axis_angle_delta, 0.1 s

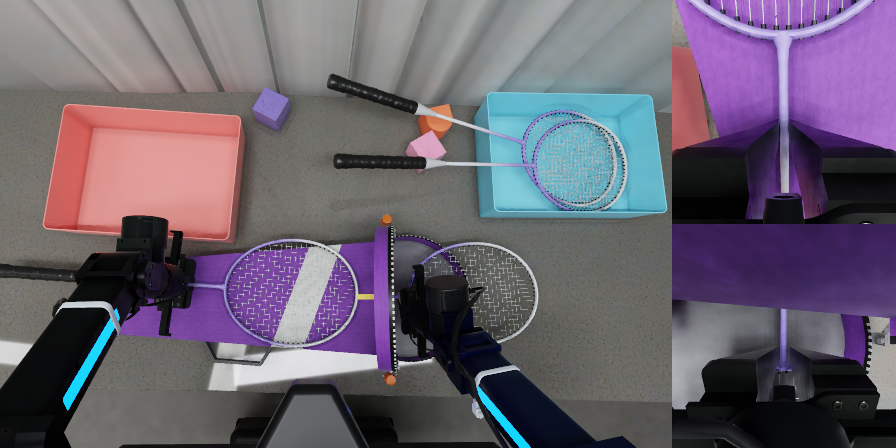R 310 -157 56, 32 25 -91, 93 9 35, 12. L 332 237 91, -1 -9 -100, -100 7 0, 8. Camera 307 -1 897, 17 -3 -98, 1 -100 3

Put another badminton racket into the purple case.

right position: 0.0 0.0 -0.2; rotation: -0.96 0.28 0.06 0.4; gripper: 2.8
left gripper: 0.0
